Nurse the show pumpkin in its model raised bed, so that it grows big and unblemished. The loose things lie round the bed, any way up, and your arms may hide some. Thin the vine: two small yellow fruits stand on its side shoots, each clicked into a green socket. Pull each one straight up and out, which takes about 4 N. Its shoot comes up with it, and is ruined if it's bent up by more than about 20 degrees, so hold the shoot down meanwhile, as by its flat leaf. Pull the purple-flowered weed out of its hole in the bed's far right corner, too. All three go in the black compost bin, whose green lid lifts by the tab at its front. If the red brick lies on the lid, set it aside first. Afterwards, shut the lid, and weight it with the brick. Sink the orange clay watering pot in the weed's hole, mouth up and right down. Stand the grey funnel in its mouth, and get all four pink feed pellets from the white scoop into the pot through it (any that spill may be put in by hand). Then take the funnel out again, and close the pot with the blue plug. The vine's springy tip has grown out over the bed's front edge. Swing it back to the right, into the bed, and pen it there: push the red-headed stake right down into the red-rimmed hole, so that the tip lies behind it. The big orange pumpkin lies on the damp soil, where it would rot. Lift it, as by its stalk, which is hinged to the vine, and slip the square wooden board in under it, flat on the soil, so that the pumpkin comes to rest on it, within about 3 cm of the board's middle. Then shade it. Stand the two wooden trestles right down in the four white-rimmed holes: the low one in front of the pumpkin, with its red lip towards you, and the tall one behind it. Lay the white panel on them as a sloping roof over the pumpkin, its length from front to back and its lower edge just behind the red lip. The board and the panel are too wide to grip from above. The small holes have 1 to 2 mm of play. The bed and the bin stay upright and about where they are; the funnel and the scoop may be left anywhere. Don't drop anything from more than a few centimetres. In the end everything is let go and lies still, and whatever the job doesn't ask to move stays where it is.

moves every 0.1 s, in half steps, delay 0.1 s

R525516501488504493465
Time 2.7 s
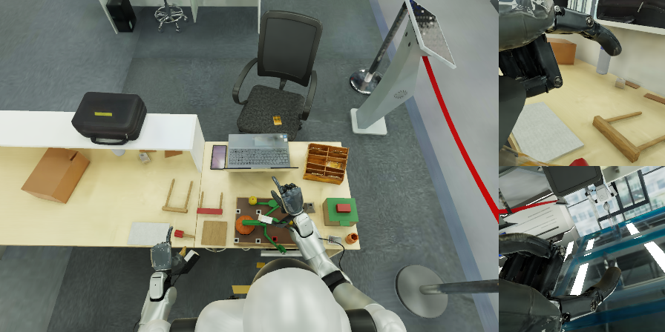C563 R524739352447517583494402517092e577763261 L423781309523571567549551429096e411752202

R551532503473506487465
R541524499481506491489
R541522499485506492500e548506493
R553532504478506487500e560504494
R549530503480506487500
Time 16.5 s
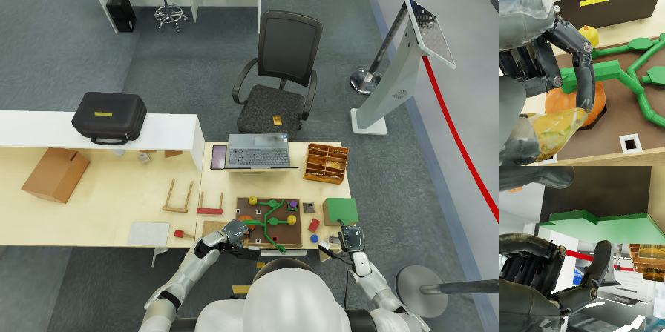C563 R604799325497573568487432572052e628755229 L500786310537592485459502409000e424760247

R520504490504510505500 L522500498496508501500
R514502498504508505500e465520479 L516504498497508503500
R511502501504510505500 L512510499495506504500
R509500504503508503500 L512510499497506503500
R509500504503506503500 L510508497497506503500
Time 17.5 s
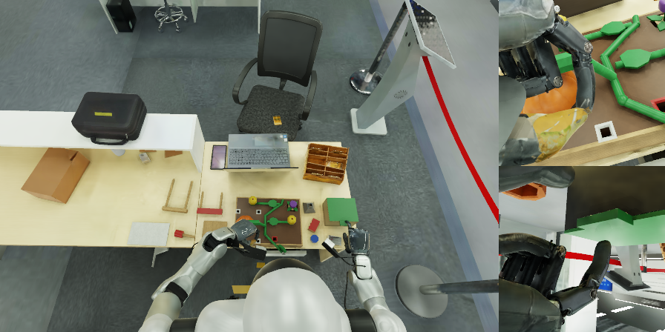C563 R611800324502571571501429571052e616761223 L507790309531592475450494414000e429759253

Re482508497
R501496502e482508497
hold
hold
hold
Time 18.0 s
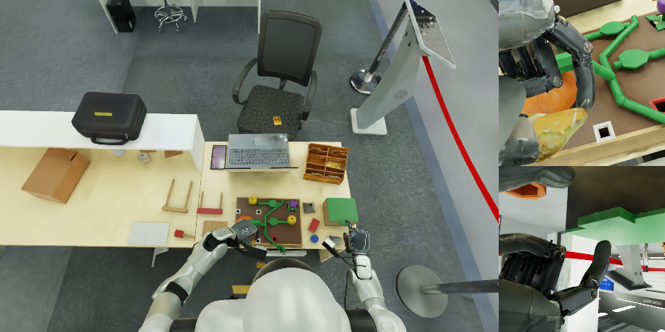C563 R611800324502570571502429570052e615762223 L507790309531592475450494414000e429759253

hold
hold
hold
hold
hold
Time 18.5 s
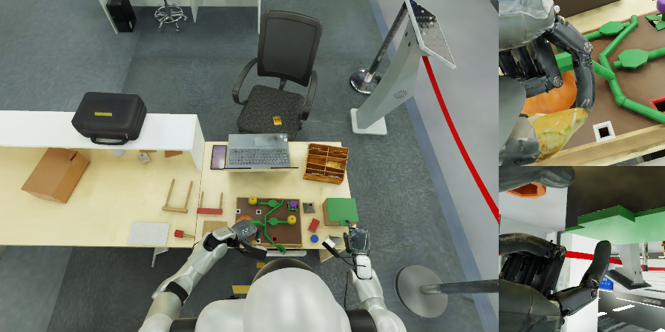C563 R611800324502570571502429570053e614762223 L507790309531592475450493414000e429759254

R495498520
R492496540
R494496547
R500498546e473514539
R500462531498498501500e486506508
R502426516496502501500
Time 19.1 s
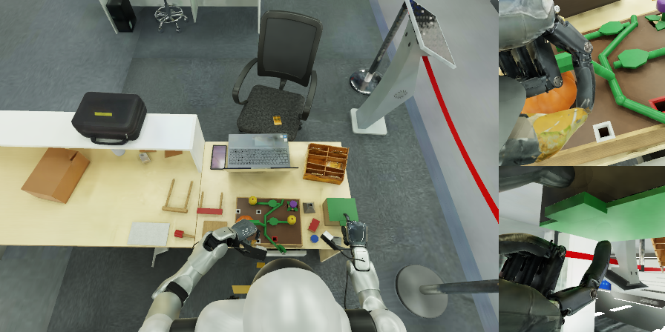C563 R610799333501571571501429571053e612764229 L507790309531592475450493414000e429759254

R502412516496500499500
R502416522494500500500
R504422536487500499500
R503426547482500501500
R503432557475500501500
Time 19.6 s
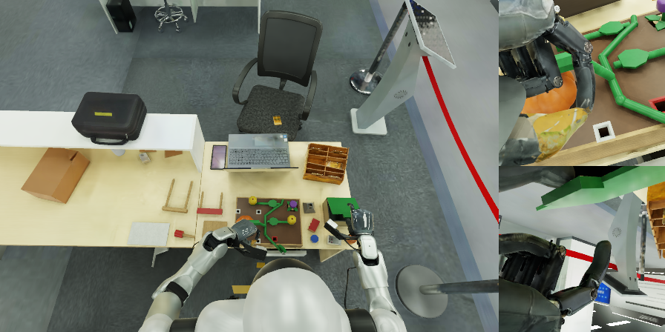C563 R610780339501578562502438578053e617761232 L507790309531592475450493414000e429759254

R503440563471500500500
R503448570473500499500
R501454572473500499500
R501470549484500500500
R502476553484500500500
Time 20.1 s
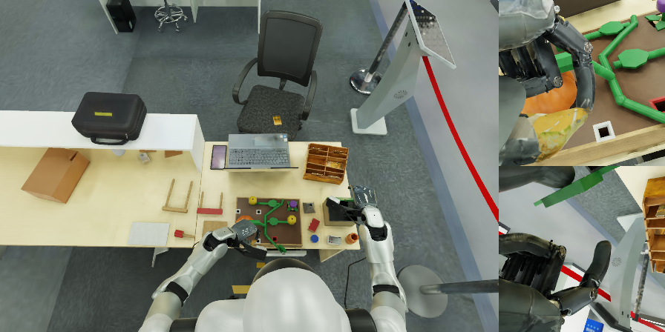C563 R611769354501592539502461592053e620756254 L507790309531592475450493414000e429759254

R503490563471500500500
R500478554484500500500
R499486548486500502500
R499502548480500502500
R499494548484500500500
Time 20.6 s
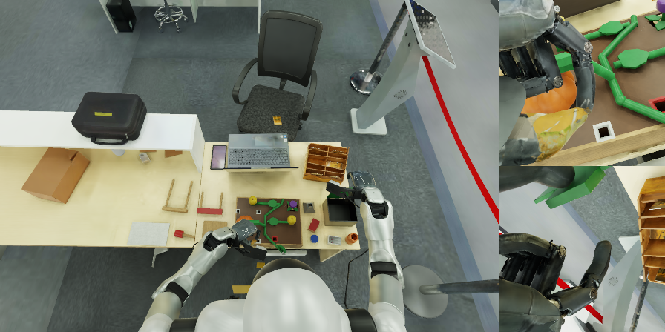C563 R611768366500598520502480598053e618748271 L507790309531592475450493414000e429759254

R499494534489500499500
R500468523
R499444519
R500456515
R500484506
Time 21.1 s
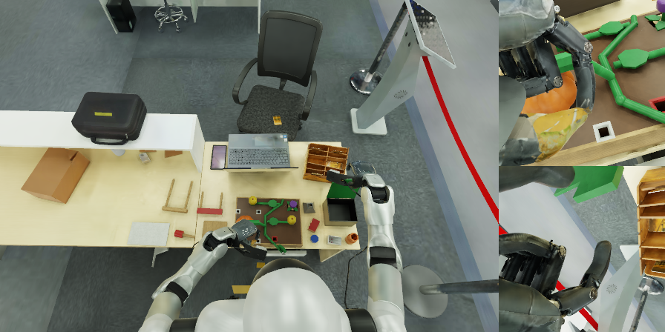C563 R611762373501599513502487599053e616741281 L507790309531592475450493414000e429759254

hold
hold
R482500497498496501500
R467500493499492498500
R448510485499490496500
R440524477497492497500
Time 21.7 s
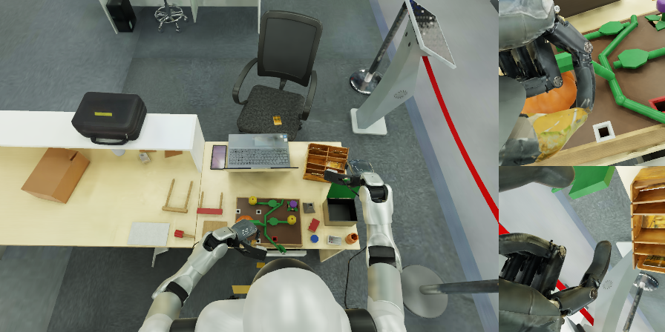C563 R608760373501599513500487599053e615741282 L507790309531592475450493414000e429759254

R435528475498492499500
R456520483500494500500
R458522485499494498500
R449526481499492498500
R435530477498490501500
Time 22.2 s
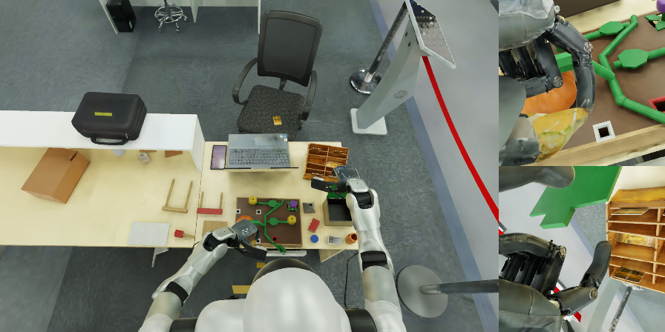C563 R593767367502599512492488599053e610747279 L507790309531592475450493414000e429759254

R458520483
R456520483500494500500
R447526480499492498500
R437534476498488499500
R458522485498492501500
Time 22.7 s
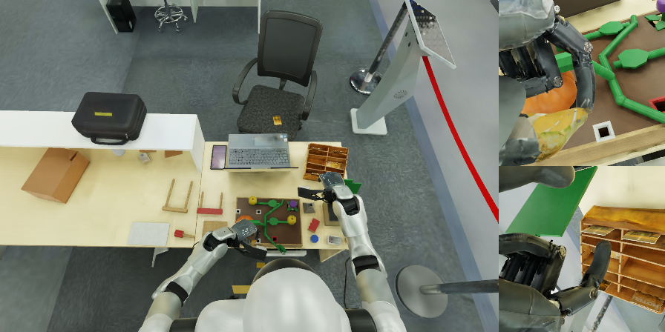C563 R580773362502599511485490598053e604752276 L507790309531592475450493414000e429759254

R458522485498492501500
R447528482500490500500
R437534476498488501500
R460524484498492501500
R461526486498490501500
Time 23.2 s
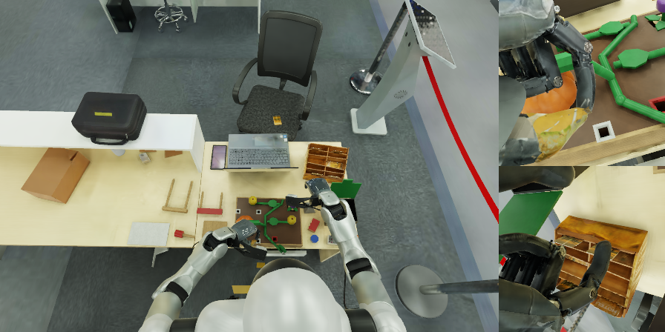C563 R567780358500600509477491597053e600755274 L507790309531592475450493414000e429759254

R454536484498486501500
R449540481496486501500
R463530485498490501500
R475528490498488501500
R484530494498488501500
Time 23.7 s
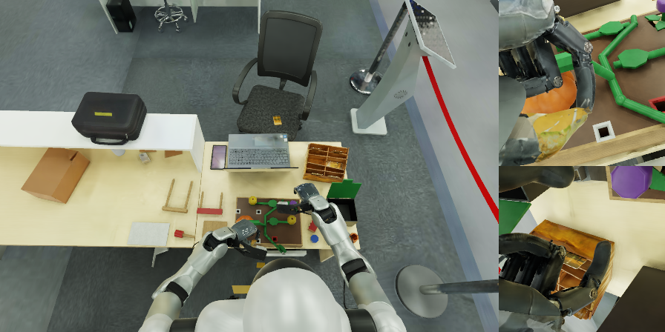C563 R556788354499600508467492594053e597756273 L507790309531592475450493414000e429759254

R491526496498490501500
R494518500498492501500
R496514501
R496512501499496498500
R496512499500494500500
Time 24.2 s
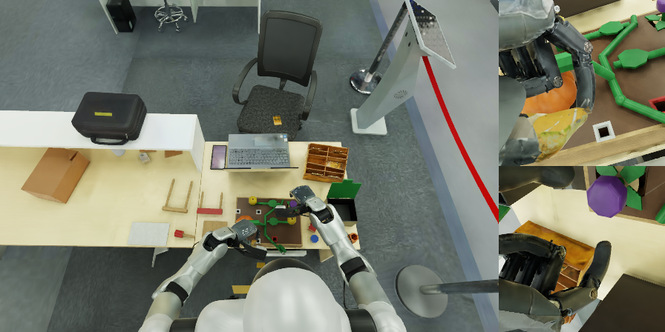C563 R554794353498600505460494591053e597756273 L507790309531592475450493414000e429759254

R494510500
R496510499500496500500
R496510499500494500500
R498504501
hold
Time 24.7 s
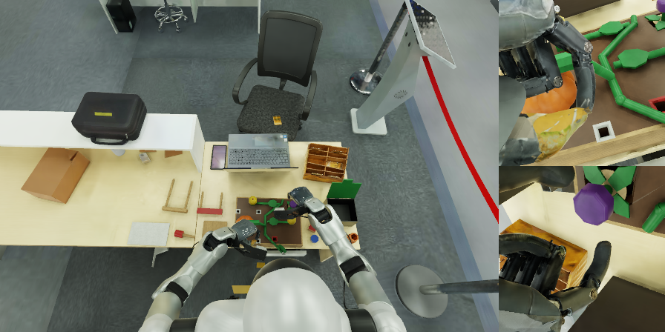C563 R552796353497600505456494590053e596755273 L507790309531592475450493414000e429759254

hold
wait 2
R505506505
R510512507498498501500
R509510504
R503508503
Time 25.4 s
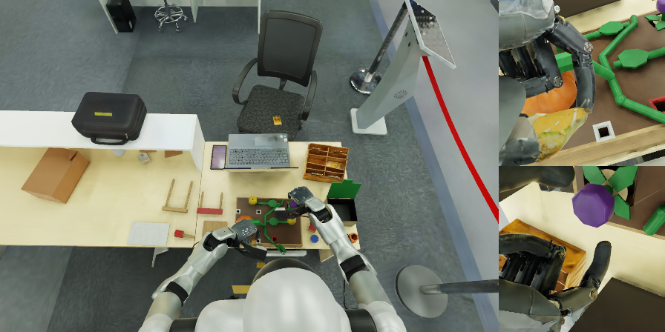C563 R553798354497600504455494589053e597755274 L507790309531592475450493414000e429759254

R499510502
R500512500
R498512501
R498514499
R498512499
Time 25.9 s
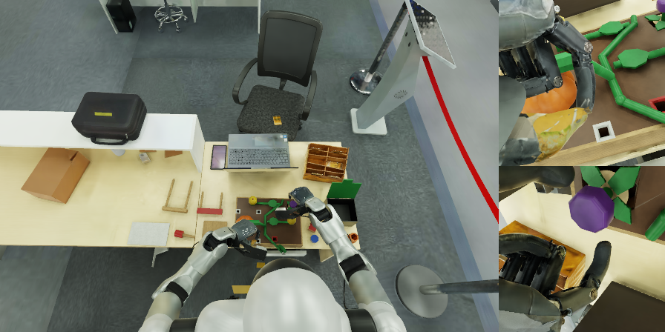C563 R554800354497600504455495589053e596755274 L507790309531592475450493414000e429759254

R498506499
hold
hold
hold
R498500499500500500460
R498500501500500500460
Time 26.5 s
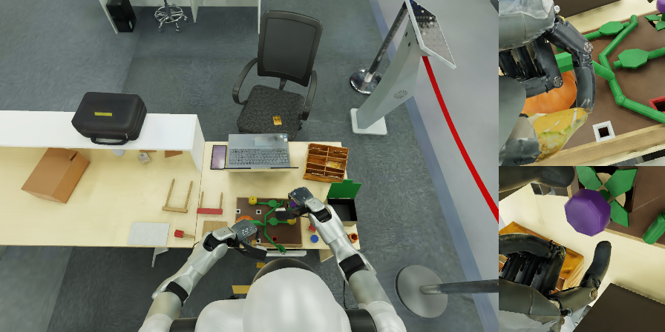C563 R553801354497600504455495589043e596755274 L507790309531592475450493414000e429759254

R498500501500500500470
R500502500500500500471
R500502500500500500471
R500478500
R502456499
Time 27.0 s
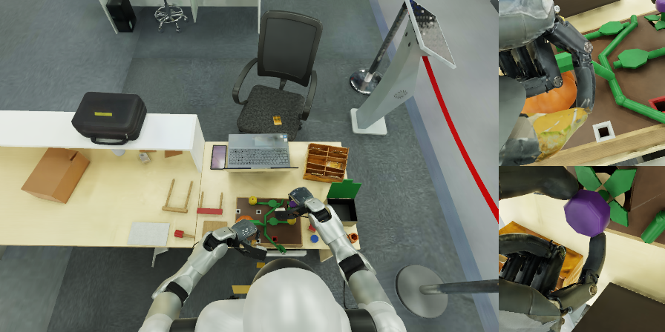C563 R553801354497600504455495589033e596755275 L507790309531592475450493414000e429759254

R503442503
R503442503
R501464504
R501488504
R503498503
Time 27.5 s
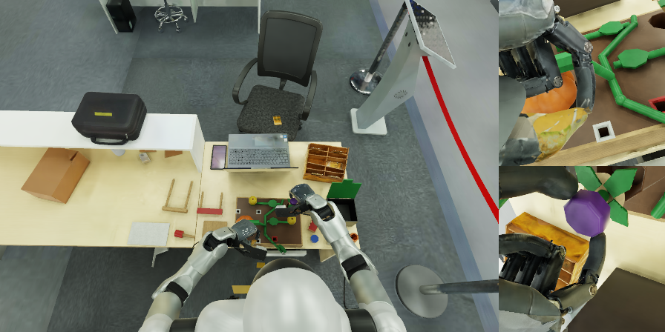C563 R553790354497600504454495589033e598754275 L507790309531592475450493414000e429759254

R503498503
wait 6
R514480498500500494490
R528462496503502489490
R548462499503502489490
R563476495501502489490
R569480495501502489490
